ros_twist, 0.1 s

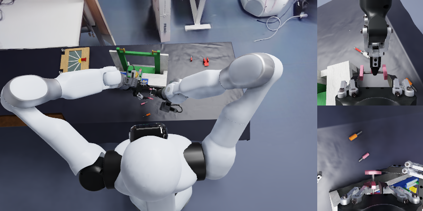R 404 -7 164, 37 41 -83, 17 85 49, 19. L 413 8 161, 3 -55 -84, -92 32 -24, 59. Camera -28 -21 1167, 34 -2 -94, -9 -100 -1

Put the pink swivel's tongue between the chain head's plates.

right_twist: {linear: {x: -0.033, y: -0.037, z: 0.094}, angular: {x: 0.00, y: 0.00, z: 0.00}}
right_gripper: {position: 0.019}
left_twist: {linear: {x: -0.001, y: -0.005, z: 0.003}, angular: {x: 0.00, y: 0.00, z: 0.00}}
left_gripper: {position: 0.018}
